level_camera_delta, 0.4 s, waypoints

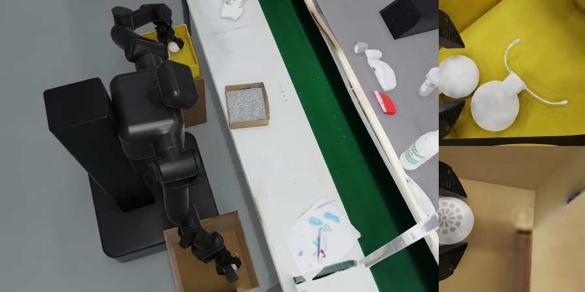R 55 2098 221, 24 96 -17, -90 16 -40, 65. L -247 1884 1371, 19 96 20, -95 14 26, 77. Camera 1721, 0 92 38, 100 0 0

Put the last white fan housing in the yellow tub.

R494443510509498500475 L505452454488498499499
